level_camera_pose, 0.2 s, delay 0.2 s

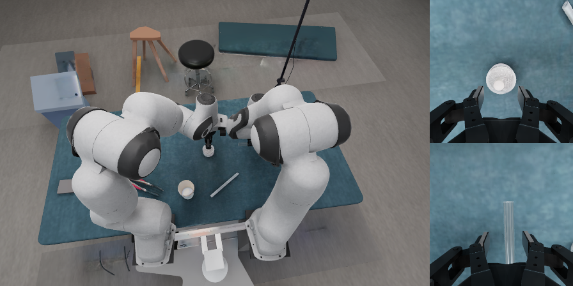R 177 1022 581, 0 100 0, -6 0 100, 46. L -29 980 544, 0 100 0, 1 0 -100, 48. Camera 1095, 0 88 48, 100 0 0
R544755395500600500494500600046 L493745386500600500501500400048

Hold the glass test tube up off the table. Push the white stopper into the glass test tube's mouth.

R545756396500600500493500600046
